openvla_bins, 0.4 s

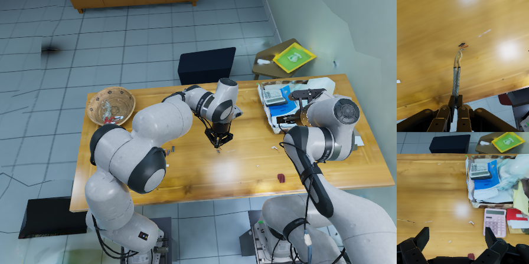R 375 -50 968, -3 0 100, 100 -7 3, 89. L 88 62 1134, -7 71 70, 97 22 -13, 9. Camera 1227, -2 -48 -88

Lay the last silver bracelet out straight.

128 128 128 128 128 128 255 91 138 131 129 155 178 0
